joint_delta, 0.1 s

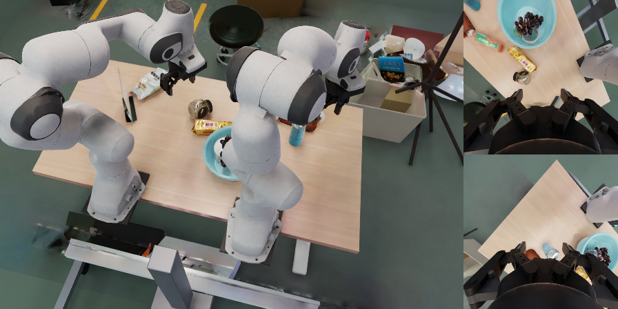R joints -29 -11 9 -143 -4 117 72, 353 -400 201, -27 0 -96, -68 71 19, 85. L joints -18 -38 -12 -157 -4 116 52, 284 96 266, -1 8 -100, -84 54 5, 85. Camera -536 -319 1303, 50 14 -85, 28 -96 0

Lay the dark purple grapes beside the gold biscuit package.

R483512463532547466433501 L468529477511492512510500
